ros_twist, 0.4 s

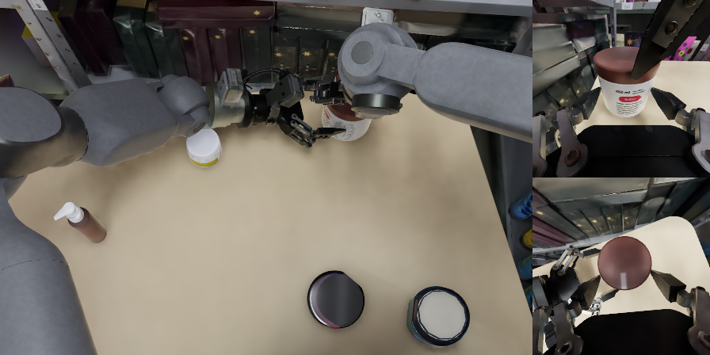R 579 -1 97, 34 1 -94, 5 -100 1, 88. L 592 17 50, 29 -90 -31, -95 -31 0, 87. Camera 97 78 928, 36 5 -93, 14 -99 0

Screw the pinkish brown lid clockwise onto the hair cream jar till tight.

right_twist: {linear: {x: -0.026, y: -0.028, z: 0.001}, angular: {x: 0.01, y: 0.00, z: 0.73}}
right_gripper: {position: 0.088}
left_twist: {linear: {x: -0.003, y: -0.004, z: 0.000}, angular: {x: 0.00, y: 0.00, z: 0.00}}
left_gripper: {position: 0.080}
